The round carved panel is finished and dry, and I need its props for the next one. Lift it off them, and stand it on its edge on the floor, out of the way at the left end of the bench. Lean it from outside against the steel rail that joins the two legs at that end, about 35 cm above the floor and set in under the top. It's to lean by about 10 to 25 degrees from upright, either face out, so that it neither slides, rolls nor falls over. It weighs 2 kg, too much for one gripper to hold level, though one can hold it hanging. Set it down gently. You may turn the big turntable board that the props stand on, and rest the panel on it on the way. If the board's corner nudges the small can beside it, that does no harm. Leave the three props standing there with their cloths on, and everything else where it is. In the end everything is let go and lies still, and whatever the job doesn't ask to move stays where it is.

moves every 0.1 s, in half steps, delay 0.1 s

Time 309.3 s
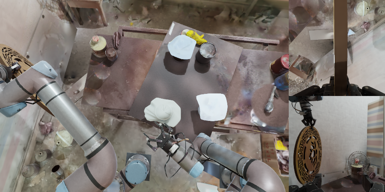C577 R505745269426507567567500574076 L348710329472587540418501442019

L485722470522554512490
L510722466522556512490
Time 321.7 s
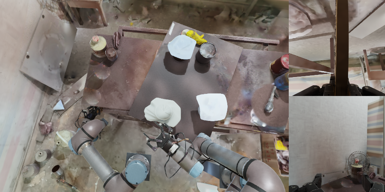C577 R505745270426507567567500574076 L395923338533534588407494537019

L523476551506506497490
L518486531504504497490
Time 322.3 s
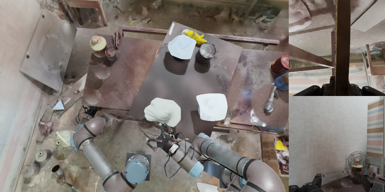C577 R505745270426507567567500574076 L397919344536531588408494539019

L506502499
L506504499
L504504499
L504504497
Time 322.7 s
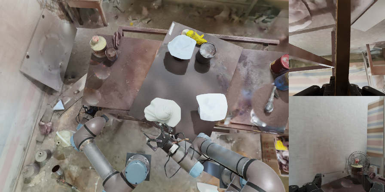C577 R505745270426507567567500574076 L397919345536531588408494540019

L502504498
L502504498
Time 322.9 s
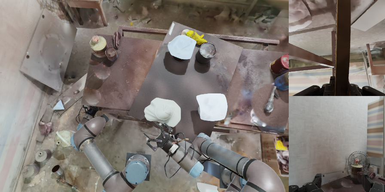C577 R505745270426507567567500574076 L398919344536531588408494540019

L500504498
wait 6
L500504498500500500514
L500504498500500500513
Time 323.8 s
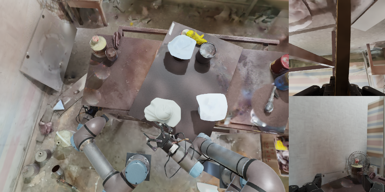C577 R505745270426507567567500574076 L398919344536531588408494540019

L499512492498500502513
L498522488494500503513
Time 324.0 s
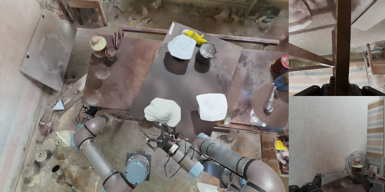C577 R505745270426507567567500574076 L398919344536531588408494540024

L492548477489500508510
L486572466482500511500
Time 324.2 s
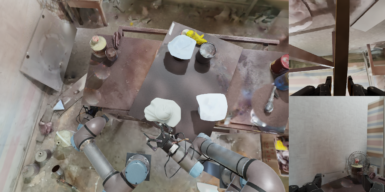C577 R505745270426507567567500574076 L398921344536532588409494540033

L481600453477500516500
L479624441473498519500
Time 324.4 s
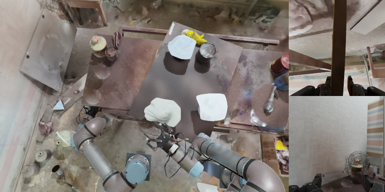C577 R505745270426507567567500574076 L397925342535536586409493540034

L486642435471496519500
L492652432471494521500
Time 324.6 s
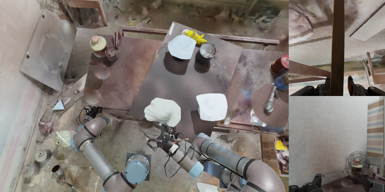C577 R505745270426507567567500574076 L396931339534541585409492541034

L499660435469492522500
L502662441470490524500
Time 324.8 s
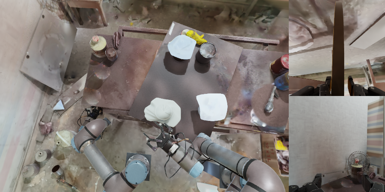C577 R505745270426507567567500574076 L396940335531547582409490540034

L515660449476492523500
L529658456481496522500
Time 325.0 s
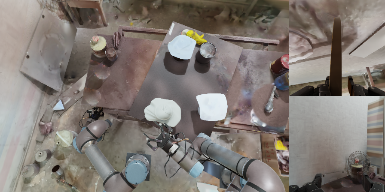C577 R505745270426507567567500574076 L396952331526555579409488539034

L542640464489504518500
L554622472497512517500
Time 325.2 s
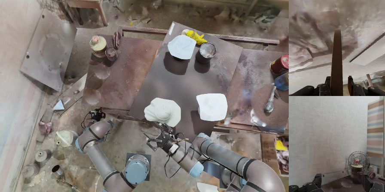C577 R505745270426507567567500574076 L398962328523559577409485539034

L561596479501520516505
L566574482504526513505
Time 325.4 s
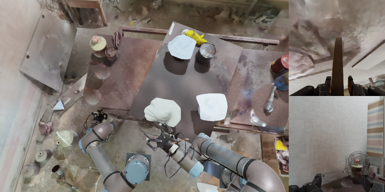C577 R505745270426507567567500574076 L401967327523560577410483541034

L568548484504528513510
L570530483506528513510
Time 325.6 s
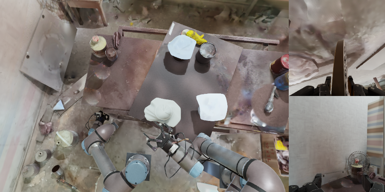C577 R505745270426507567567500574076 L406973326526560576414479546038

L569514486506526513510
L565504486506522513509
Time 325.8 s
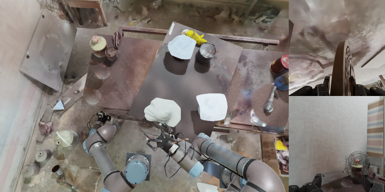C577 R505745270426507567567500574076 L410974325529560575417477551043

L551498489506516509506
L537496491503512506506
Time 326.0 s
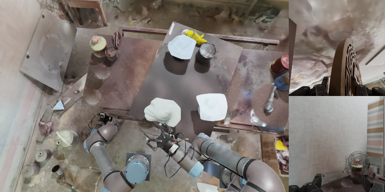C577 R505745270426507567567500574076 L413975324530560574419475554046

L522494496503506504500
L510494500
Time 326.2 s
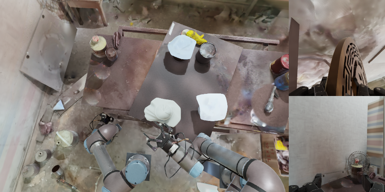C577 R505745270426507567567500574076 L417975323532560574422473556049

L503494504
L499494504
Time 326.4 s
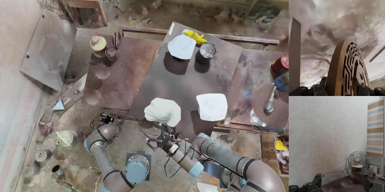C577 R505745270426507567567500574076 L418975323532559574422473556050

L496496503
L496498503
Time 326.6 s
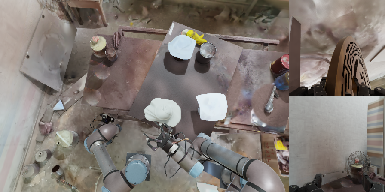C577 R505745270426507567567500574076 L418974323532559574422472556050

L496498503
L496498503
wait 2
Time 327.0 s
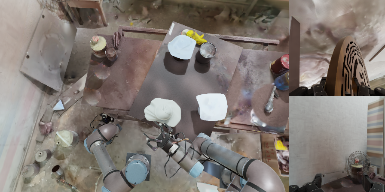C577 R505745270426507567567500574076 L417974323532559574422472556050

hold
hold
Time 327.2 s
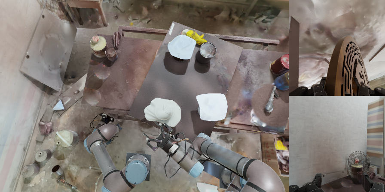C577 R505745270426507567567500574076 L417974323532559574422472556050

hold
L499498494
L496494489
L489482473
L483472462
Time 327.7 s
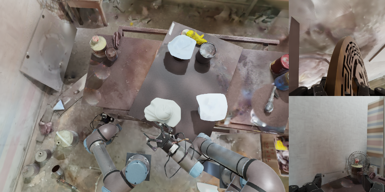C577 R505745270426507567567500574076 L417974323532559574422472556050

L470454444
L457440430
